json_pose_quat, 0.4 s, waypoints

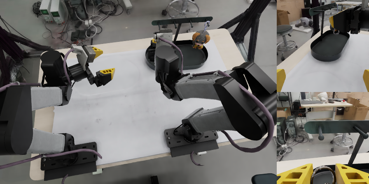R 344 -173 167, 97 -19 -13, -18 -98 7, 25. L 290 49 158, 38 -92 -12, -92 -39 2, 93. Camera -124 -2 696, 44 -8 -89, -17 -99 0
{"right": {"position": [0.344, -0.173, 0.167], "rotation": [0.085, 0.750, -0.045, 0.655], "gripper": 0.025}, "left": {"position": [0.290, 0.049, 0.158], "rotation": [0.372, 0.626, -0.409, 0.549], "gripper": 0.093}}

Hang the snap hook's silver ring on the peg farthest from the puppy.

{"right": {"position": [0.350, -0.175, 0.196], "rotation": [0.073, 0.724, -0.067, 0.682], "gripper": 0.014}, "left": {"rotation": [0.373, 0.625, -0.410, 0.549], "gripper": 0.094}}
